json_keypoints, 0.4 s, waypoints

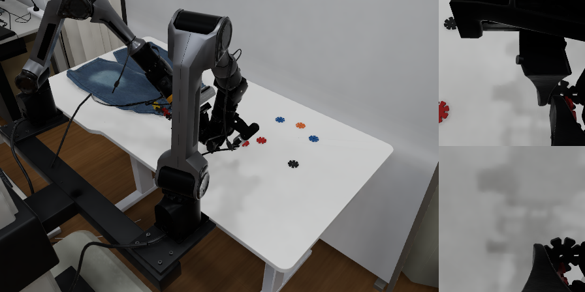R 243 -167 100, -3 22 -98, -100 -8 2, 31. L 241 -139 113, 6 -74 -67, -100 -9 1, 19. Camera -344 -717 794, 56 51 -66, 67 -74 0
{"right": {"points": [247.4, -193.6, 217.4, 268.6, -165.5, 99.9, 218.0, -169.4, 100.8]}, "left": {"points": [233.9, -49.4, 192.9, 221.4, -140.3, 113.2, 260.1, -136.9, 112.7]}}

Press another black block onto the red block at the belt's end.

{"right": {"points": [247.4, -193.5, 217.5, 253.3, -166.5, 100.3, 233.4, -168.0, 100.6]}, "left": {"points": [234.2, -49.3, 192.8, 231.0, -139.3, 112.9, 251.0, -137.6, 112.6]}}
